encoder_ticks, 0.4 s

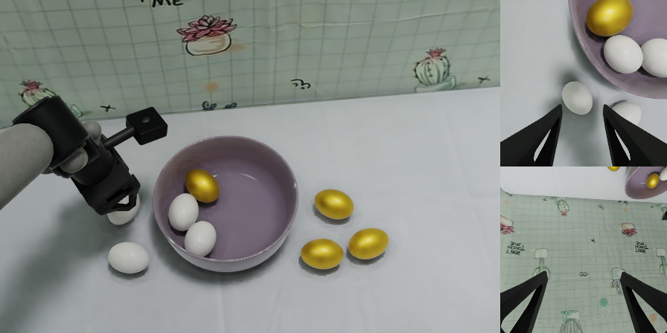R joints 50 71 127 -142 6 -67 -67, 279 -248 400, 80 3 -60, -1 100 3, 89. L joints -66 33 -81 -70 36 34 -40, 500 177 74, 8 -23 -97, -91 -41 2, 50. Camera 23 81 848, 53 -10 -84, -19 -98 0
2622,2851,3494,433,2117,1285,1287,89,1292,2426,1129,1254,2462,2433,1593,50

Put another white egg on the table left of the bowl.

2622,2851,3494,433,2117,1285,1287,89,1225,2409,1070,1272,2216,2110,1362,51
